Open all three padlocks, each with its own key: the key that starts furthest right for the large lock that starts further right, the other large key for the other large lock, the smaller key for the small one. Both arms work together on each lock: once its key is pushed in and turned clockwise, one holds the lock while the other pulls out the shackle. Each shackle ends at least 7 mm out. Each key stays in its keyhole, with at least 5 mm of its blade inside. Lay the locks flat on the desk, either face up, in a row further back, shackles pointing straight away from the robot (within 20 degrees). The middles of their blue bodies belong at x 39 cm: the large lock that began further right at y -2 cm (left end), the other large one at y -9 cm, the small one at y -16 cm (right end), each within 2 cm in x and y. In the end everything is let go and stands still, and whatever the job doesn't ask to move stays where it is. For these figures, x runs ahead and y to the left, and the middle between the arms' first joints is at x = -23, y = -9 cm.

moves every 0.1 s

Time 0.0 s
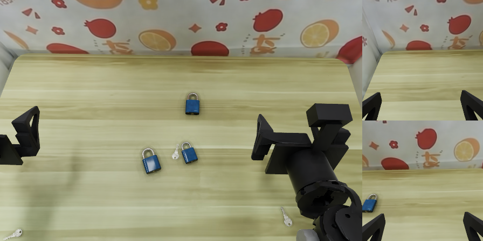C564 R544600303501537593600503498089e535589145 L421600309502536593600503497089e423589150

R500500500500500500460 L509500509500500500460
R500500500500500500460 L518497517501500501460
R504500498499499500460 L539498525504504505460
R507501496498499501468e511499497 L553497528507506510477
R514502493497499502484 L566502519508511519493
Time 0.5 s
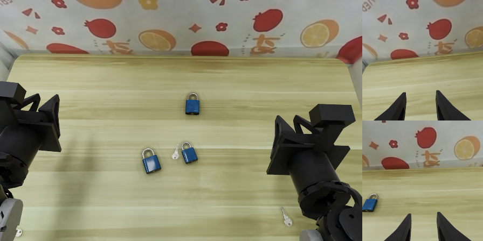C564 R545601302500538592600506498026e536588144 L439601316504532595599515491033e424592157

R519504491497499503495 L570504511508514526500
R522504489497499503500 L568506501505517530500
R519505489496499504500 L563508496502518532500
R518504489496498504500 L559508492499519532500
R519503490496499503500 L555505493497520531500
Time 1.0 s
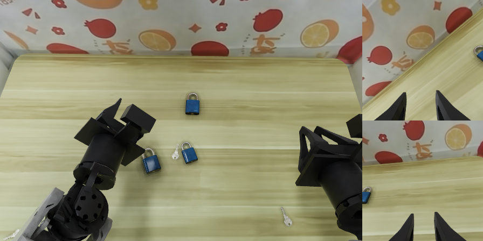C564 R555603298496543590599513498023e541587142 L475606313518533593571561464032e411594169

R518503490496499503500 L551504492494521530500
R517504490496499503500 L549504491493521529500
R516504491497498503500 L547503490492522529500
R516504491497498503500 L550505488490525531500e478497579
R516504491496499503500 L554508484487529533500e486494589
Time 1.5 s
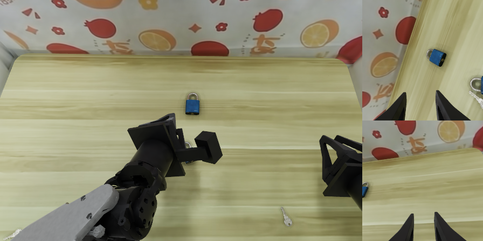C564 R563604294491546588598519499023e545586140 L497611306529553579527575440032e399595192

R516505491496499502500 L558509482484532535500e496491598
R514504492497499502500 L560509479483536537500e507489603
R514504492497499502500 L562511476481539539500e521487605
R514504491497499503500e517494495 L564513472479543541500e533485604
R513504492497498503500e519494495 L566513469478547542500e546482604
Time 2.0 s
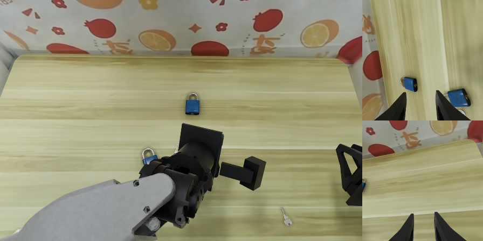C564 R570605290488549586597525500023e549585138 L514616298534575556481564426032e402593216

R514504492497498502500 L567512465478550542500e556478603
R514504493497499501500 L565513463478553543500e565474600
R511503493497499502500 L564515459479556542500e572471593
R511503493497499502500 L564515455479558540500e580468585
R511503494497499502500e517494496 L560517450481553535500e578471569
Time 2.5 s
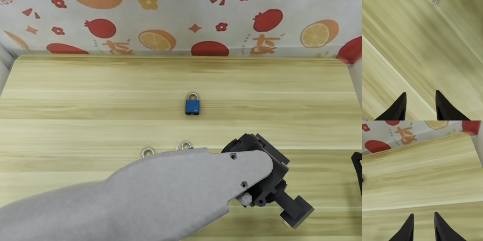C564 R576606287484552584596529500023e554583137 L534624284523595521426531440032e419588239

R508503495e518493495 L556517447485547529500e574474553
R505502496 L544514453491533519500e556480534
R503501498 L532511462495519510500e537488518
L516503483499506503500
L501500497
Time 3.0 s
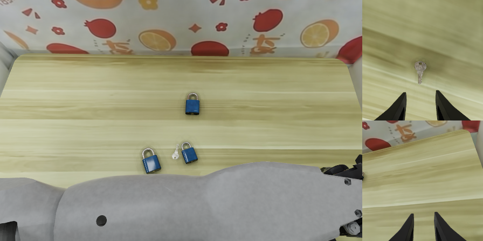C564 R577607286483553583595530501023e558581136 L549629267507600505405508469032e438582251

L497500502
hold
hold
hold
L502505502497501503500
L505512503494502506500
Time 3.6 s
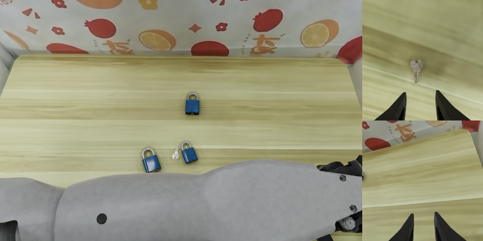C564 R577607286483553583595530501023e558581136 L548632268503600503405504469032e438582251

L505513503496502505500
L507506499e506490514
L504503498e499489517
L501503502
L502500506
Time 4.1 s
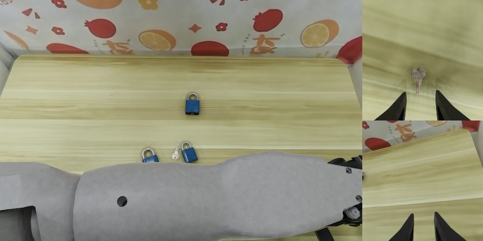C564 R577607286483553583595530501023e558581136 L549635268500600501404500471032e442579255

L501503501
L501503499e499494508
L501501498e499494508
L500501497
L501497503
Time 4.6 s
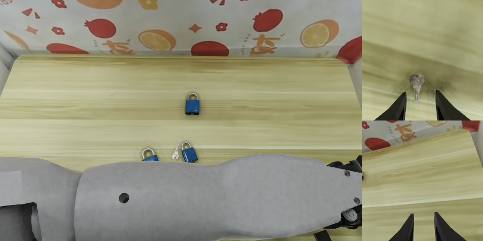C564 R577607286483553583595530501023e558581136 L549636267500600500404500471032e441578256

L501498502
hold
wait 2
L501501499500500500495
L501503498500500500495
L500504498500500500492
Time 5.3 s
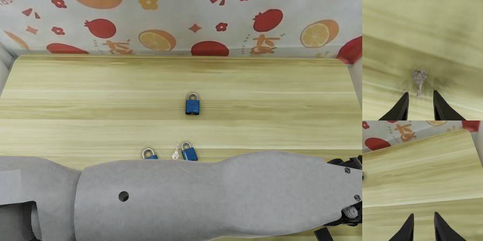C564 R577607286483553583595530501023e558581136 L549636268500600500404500470026e441577257

L499505498500500500494e498495507
L500505499499500500495e499493509
L499504501
L500504504
L500507501
